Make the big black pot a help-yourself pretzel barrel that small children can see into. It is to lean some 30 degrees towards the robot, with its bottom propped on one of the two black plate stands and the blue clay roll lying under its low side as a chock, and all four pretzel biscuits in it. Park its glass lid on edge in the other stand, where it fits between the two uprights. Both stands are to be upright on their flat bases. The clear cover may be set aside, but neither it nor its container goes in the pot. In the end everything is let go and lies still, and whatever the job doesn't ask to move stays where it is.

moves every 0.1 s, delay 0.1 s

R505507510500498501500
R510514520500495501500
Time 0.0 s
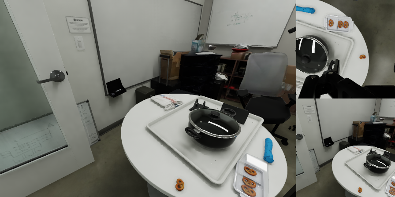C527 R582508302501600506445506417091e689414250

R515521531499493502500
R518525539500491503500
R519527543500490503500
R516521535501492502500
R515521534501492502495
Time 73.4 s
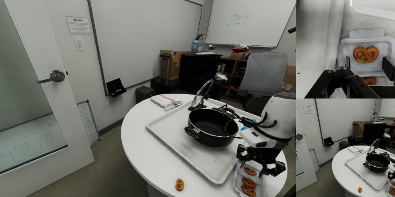C527 R603627333500600499575499433059e623458318

R502509504501495500500
R502509504500495500500
R502509503500497500500
R501507502
R500504502500499500460
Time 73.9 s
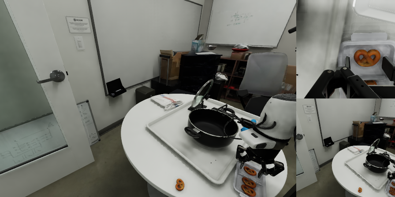C527 R604629334500600500577499436059e623460318

R500501501500499500460
R501501500500500500460
R504502497499500499460
R505503496499501499460
R505503496499501499460
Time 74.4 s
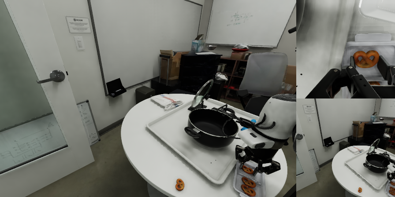C527 R603629335499600501578501437044e623460319

R505503496499501499460
R505503496
R505502496
R505502496
R505502496
R505502496
R505502496
R505502496
R505502496
R505502496
R505502496
R505502496
R505502496
R505502496
R505502496
R505502496
R505502496
R505502496
R505490496
R505477496
R505455496
R504433496499502499490
R500414499499503499490
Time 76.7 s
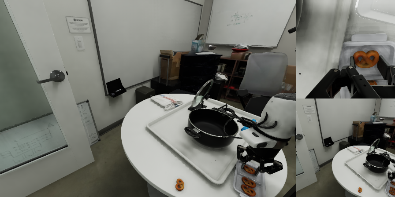C527 R604627334499600501578501437044e624457317

R499425499499503499490
R500421499499504500490
R493426509499504500490
R485428520499505500490
R477442529499505500490
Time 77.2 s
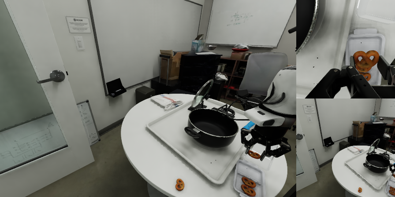C527 R602605338500600500577500436044e632439309

R472458533499505500490
R470472535499504500490
R476484525499504500490
R475490526499504500490
R473493528499504499490
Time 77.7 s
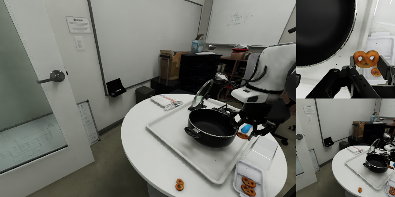C527 R594593351499600501575501434044e637434307

R468495534499504499490
R473495527499503499490
R472497530499503500490
R471499532499504500490
R468500537499504500490
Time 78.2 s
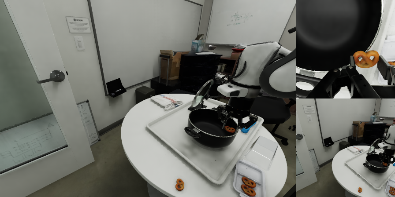C527 R586594362500600500574500433044e635439311

R473499529499503500490
R473506527499503499490
R472513527499503499490
R470518528499504500490
R473527526499504500490
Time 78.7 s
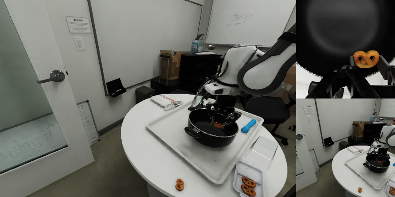C527 R579598371500600500573500432044e631446316

R476534522499503500490
R479535517
R482535512
R484532509
R485527507
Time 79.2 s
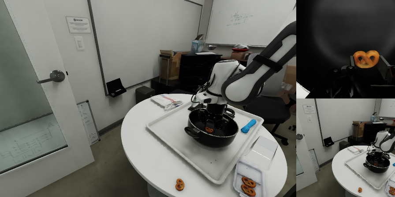C527 R576612377501600499572499431044e627460322

R485519506
R485514506501503501490
R485509506502503502490
R485506506502503502490
R485504505502502502490
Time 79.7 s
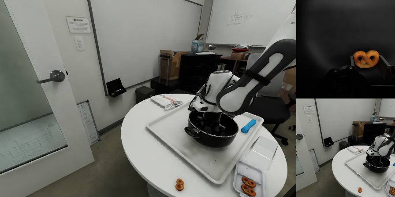C527 R575623378502600498572497431044e625469325

R486502505502502502490
R486500505502502502490
R486500504502503502490
R486500504502503502490
R487499504502503502490
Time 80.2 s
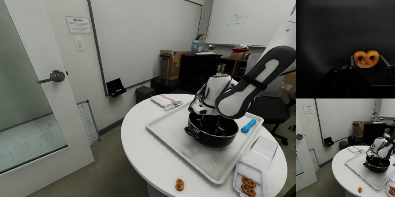C527 R575626378502600498572497431044e624472325

R487497504502502502490
R487496503502502502490
R487497503502502502514
R487497503502502502513
R487497503502502502513
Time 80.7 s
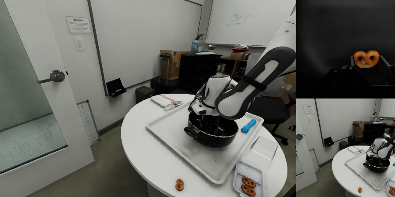C527 R575627378502600499572498431049e624473325

R488496502501502502508
R491495500
R494495500
R498496500
R500497499
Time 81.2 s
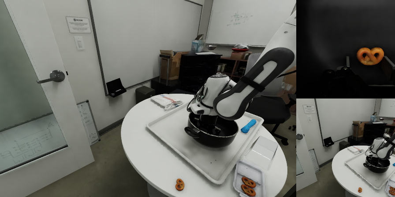C527 R572627379500600500571500430057e624474326

R502498499
R502498499
R502498499
R502498499
R502498499
R502498499
R502498498
R502498498
R502498498
R502498498
R502498498
R502499499
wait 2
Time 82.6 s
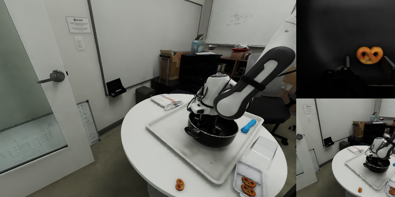C527 R572626379500600500571500429057e624473325

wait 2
R500486500
R500473500
R501450499
R503432496
R508424483
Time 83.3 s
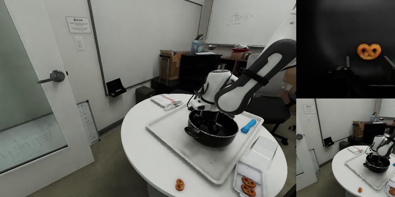C527 R571616380499600501571501430057e626465323

R513422471
R518440458
R522457451
R523471448
R518483461
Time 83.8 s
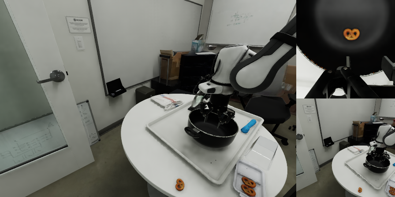C527 R575596370500600499571500430057e631447316

R515490463
R513494463
R513497459
R509497467
R508499467
